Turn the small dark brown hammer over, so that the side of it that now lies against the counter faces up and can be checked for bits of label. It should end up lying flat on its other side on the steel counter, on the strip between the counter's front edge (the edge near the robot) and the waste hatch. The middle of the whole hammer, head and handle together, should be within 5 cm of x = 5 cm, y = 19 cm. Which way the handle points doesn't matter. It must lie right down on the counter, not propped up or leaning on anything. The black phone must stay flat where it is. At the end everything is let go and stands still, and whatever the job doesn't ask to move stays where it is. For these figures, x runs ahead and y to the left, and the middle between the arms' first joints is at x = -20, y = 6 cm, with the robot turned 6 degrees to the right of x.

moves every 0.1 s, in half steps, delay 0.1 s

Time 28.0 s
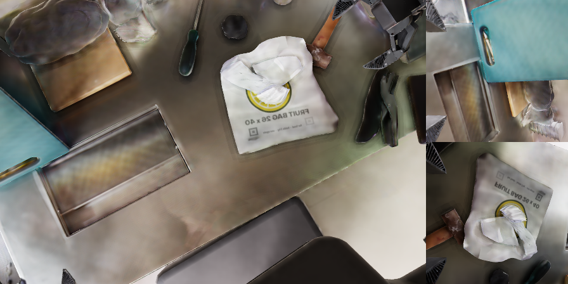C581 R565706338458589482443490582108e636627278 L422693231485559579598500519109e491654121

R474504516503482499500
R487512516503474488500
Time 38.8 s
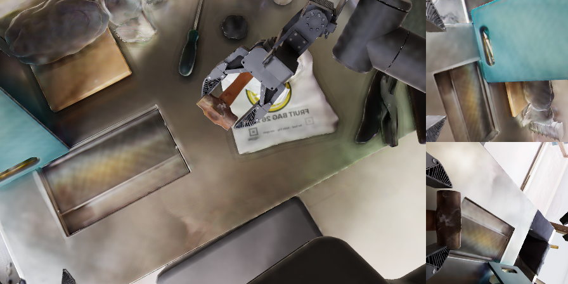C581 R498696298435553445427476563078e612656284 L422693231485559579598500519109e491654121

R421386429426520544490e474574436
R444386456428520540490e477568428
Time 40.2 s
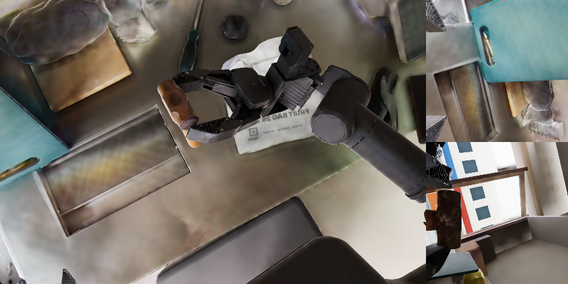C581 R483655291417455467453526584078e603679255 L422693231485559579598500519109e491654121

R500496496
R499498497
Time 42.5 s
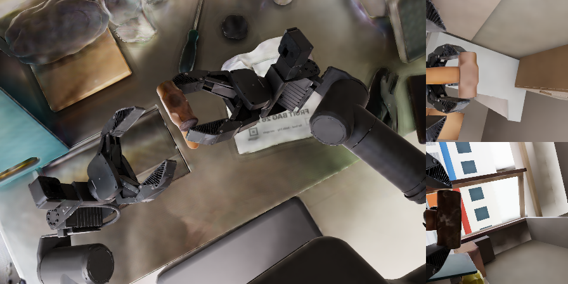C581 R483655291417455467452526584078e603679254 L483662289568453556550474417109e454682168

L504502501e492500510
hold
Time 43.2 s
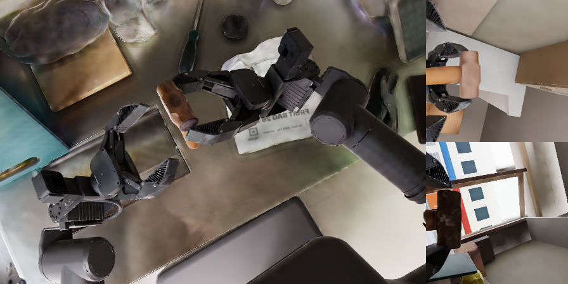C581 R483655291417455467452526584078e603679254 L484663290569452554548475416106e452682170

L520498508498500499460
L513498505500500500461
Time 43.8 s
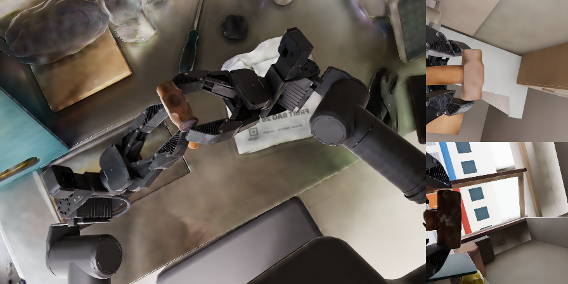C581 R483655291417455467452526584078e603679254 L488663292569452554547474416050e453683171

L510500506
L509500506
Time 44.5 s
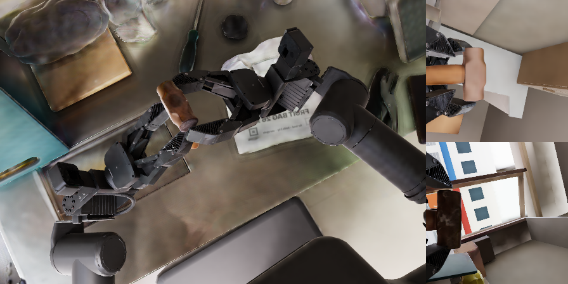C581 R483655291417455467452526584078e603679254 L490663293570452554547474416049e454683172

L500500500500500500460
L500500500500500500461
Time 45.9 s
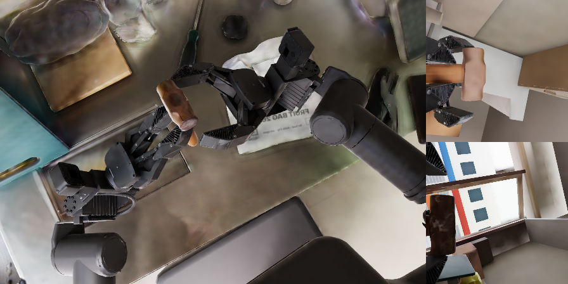C581 R483654291418454467452525584107e603679254 L490664293569453555548473417028e454683172

R499504502 L501494496
L501496498
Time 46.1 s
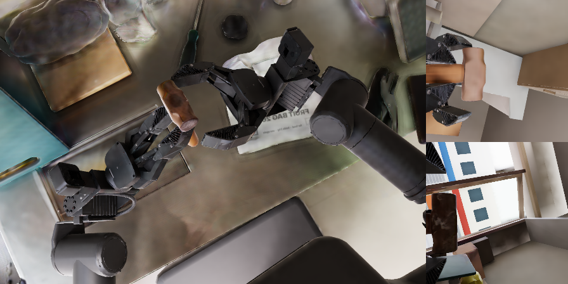C581 R483654291418454467452526584108e603679254 L490663293569453555548473416028e454683172

hold
hold
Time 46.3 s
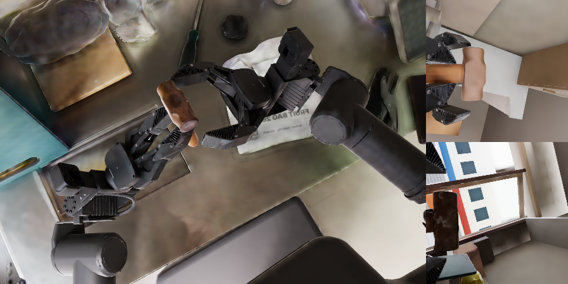C581 R483654291417454467452526584108e603679254 L490663293569452554548474416028e454683172

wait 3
L483512484
L466524467
L456540459497500507490
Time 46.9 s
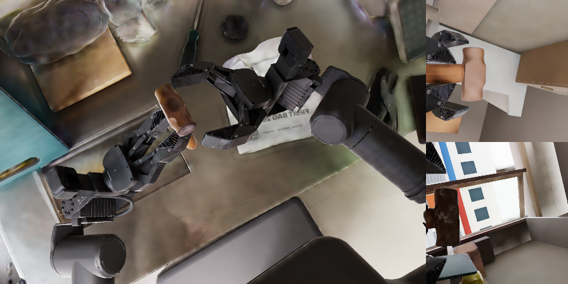C581 R483654291417455467452526584108e603679254 L488664290569451553547475415028e454683171

L458544455497502514490
L459540458497502514490
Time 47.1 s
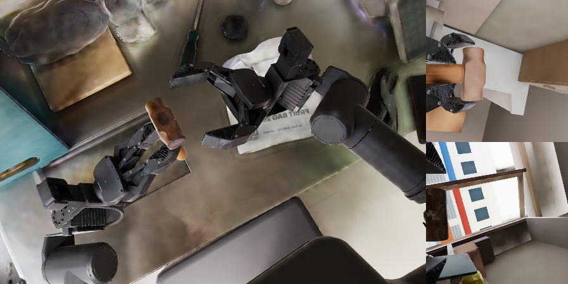C581 R483654291417455467452526584108e603679254 L484667286571454553547476415028e452681167

L463540453497500514490
L464540449498500514490
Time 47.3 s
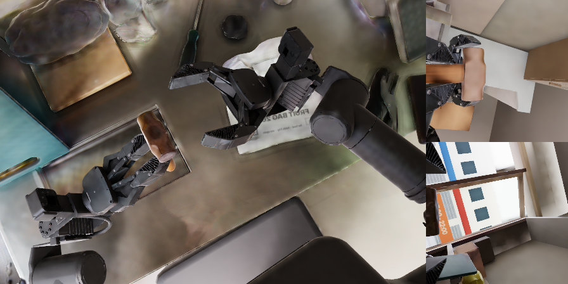C581 R483654291417455467452526584108e603679254 L480671281574458552548478415028e449680164

L465542447498502516490
L475530466496500509490
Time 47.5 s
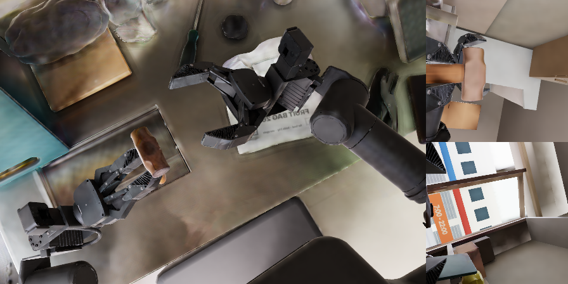C581 R483654291417455467452526584108e603679254 L477674275577461552548481414028e447678161

L478532463496500509490
L474538451497502514490
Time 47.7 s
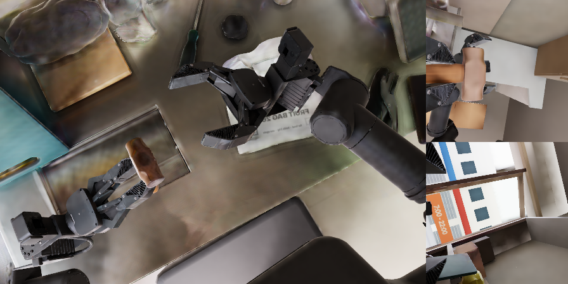C581 R483654291417455467452526584108e603679254 L475677272578464551548482414028e445676158

L469546444498502516490
L478532463498500510490
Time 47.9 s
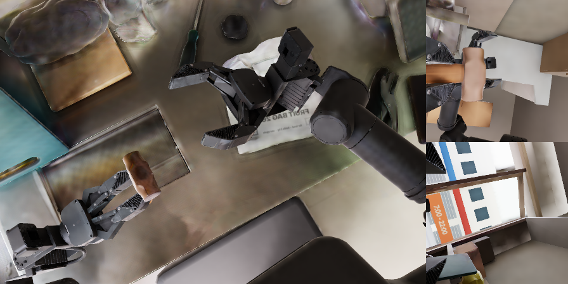C581 R483654291417454467452526584108e603679254 L472680266580469550548485414028e444674155

L480534464496500511490
L476538452498502516490
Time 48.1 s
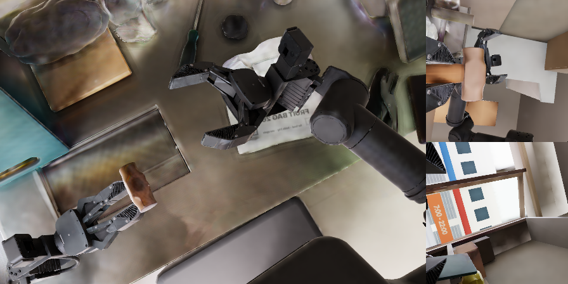C581 R483654291417454467452526584108e603679254 L470683262582472550548486414028e443673153

L471546443498502516490
L481534462496500509490
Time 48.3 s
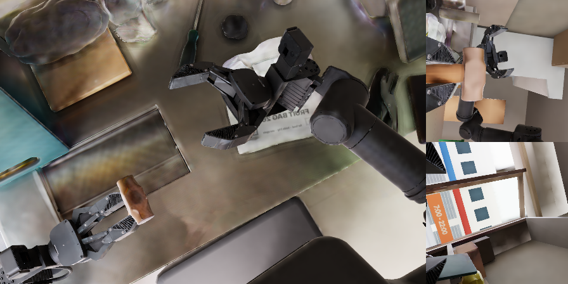C581 R483654291417454467452526584108e603679254 L468686257584476549548490413028e443671151

L482538465495500513490
L480546453499502519490
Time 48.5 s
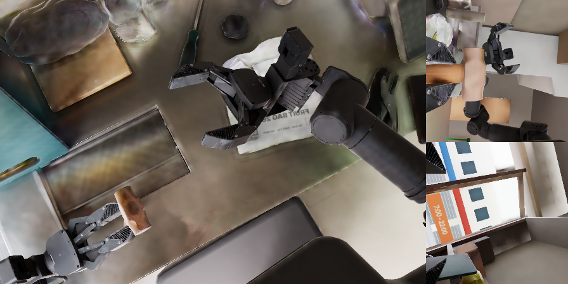C581 R483654291417454467452526584108e603679254 L467690253585480549548491413028e442670149

L477552445498502521490
L484536465497500514490
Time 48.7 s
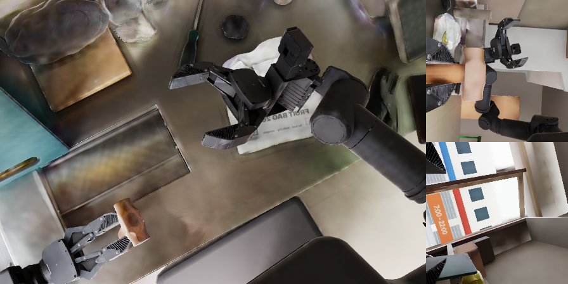C581 R483654291417454467452526584108e603679254 L465694248587486547547495412028e442669147

L491546479494500521490
L496566479494502532490
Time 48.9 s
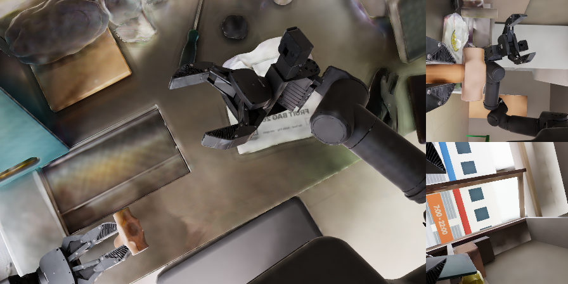C581 R483654291417454467452526584108e603679254 L464698245588492547547497412028e441668146

L502566490486502535490
L511558504480500533490e472468484
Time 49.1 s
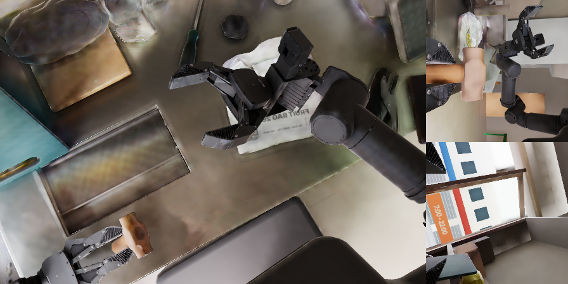C581 R483654291417454467452526584108e603679254 L464705243588505546546501411028e440666145

L517544507482500534490
L520544504480500533490
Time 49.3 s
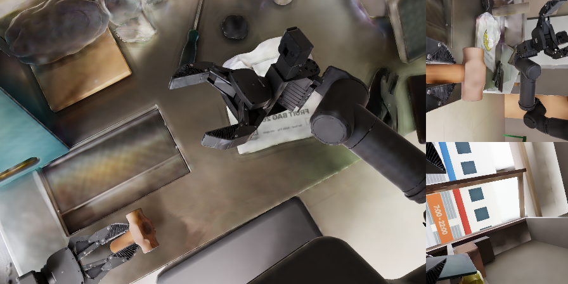C581 R483654291417454467452526584108e603679254 L465711245587519546547501412028e437663144

L516534502480500533490
L514528503482502534490
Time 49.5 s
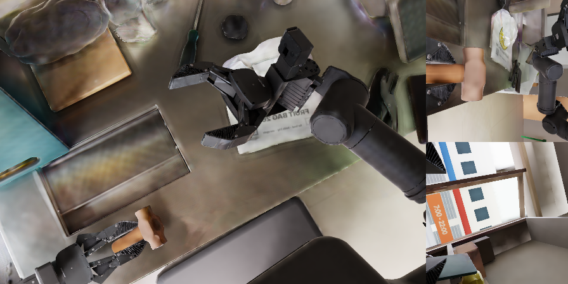C581 R483654291417454467452526584108e603679254 L467715245583533544547500412028e434659142

L514526503482502534490
L514526503482500534490
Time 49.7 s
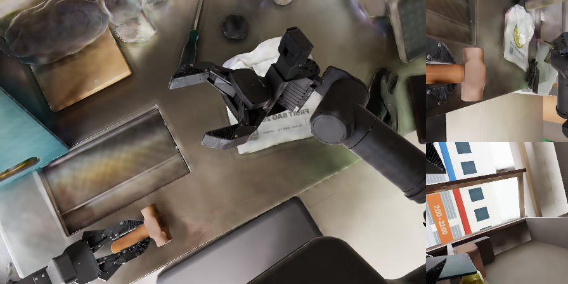C581 R483654291417454467452526584108e603679254 L468719246578546541547500412028e431656141

L513526501482502534490
L511528500483502532490
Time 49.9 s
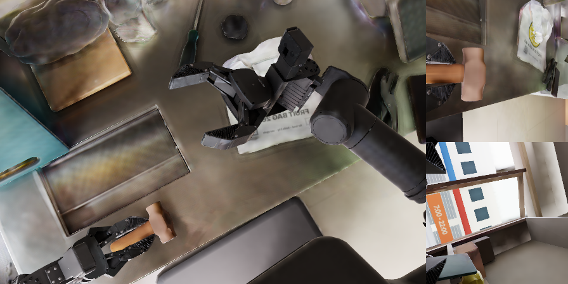C581 R483654291417454467452526584108e603679254 L469722246572559538547499412028e429653141

L507524503485500531490
L505520504488502525490
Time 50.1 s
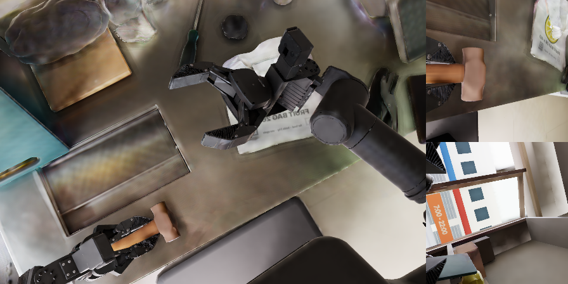C581 R483654291417454467452526584108e603679254 L470725246564569533547499412028e427652143

L503516503492502520490
L499510504495500513490
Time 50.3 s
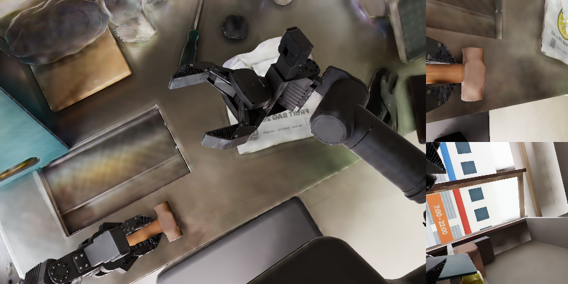C581 R483654291417454467452526584108e603679254 L470727246558576530546499411028e426653145

L501508503496500511490
L497510501495500513490
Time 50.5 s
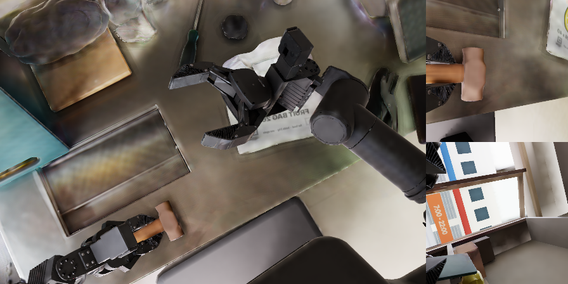C581 R483654291417454467452526584108e603679254 L470728246555579528546500411028e425654146

L500508500496500511490
L497510501496500511490
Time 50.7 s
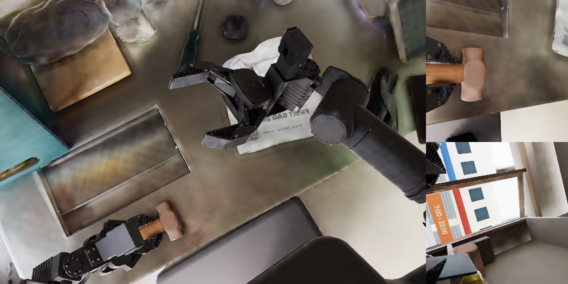C581 R483654291417454467452526584108e603679254 L470729246551582527546500411028e425654147

L497512501494500510490
L499510502496500511490
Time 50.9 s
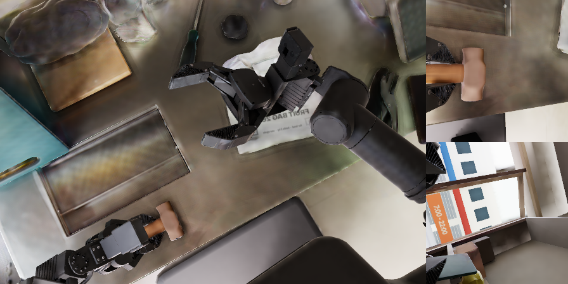C581 R483654291417454467452526584108e603679254 L470730246548584525546499411028e425655149

L499506504497500507490
hold
